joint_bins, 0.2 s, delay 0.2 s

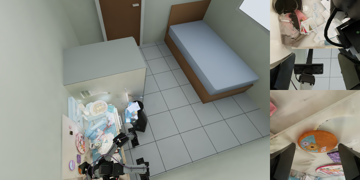R joints 31 114 78 21 31 -50, 532 17 200, 98 -2 -21, 17 -55 82, 86. L joints -15 86 112 -87 -8 -12, 275 110 317, 48 1 -87, -2 -100 -2, 87. Camera 76 157 1583, -15 -50 -85, -96 28 0

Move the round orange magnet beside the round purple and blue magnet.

128 128 128 128 128 128 255 128 128 128 128 128 128 255
